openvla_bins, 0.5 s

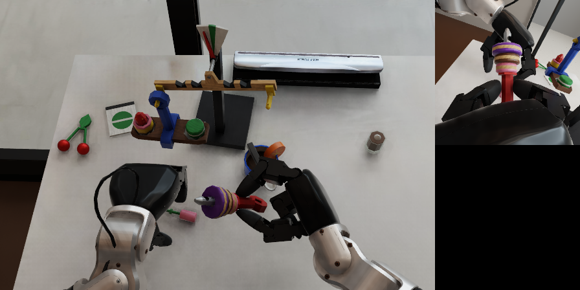R 33 77 660, -95 9 29, -3 -98 20, 14, tips -12 67 124, -12 90 121, -48 37 56. L -62 102 709, 36 54 76, 27 -84 47, 51, tips 26 55 123, 29 115 129, 51 42 48. Camera 708, -4 -50 -87

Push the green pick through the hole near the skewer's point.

128 128 128 128 128 128 0 128 128 128 128 128 128 128 128 128 138 125 144 128 128 128 113 128 129 128 128 128 128 128 128 128
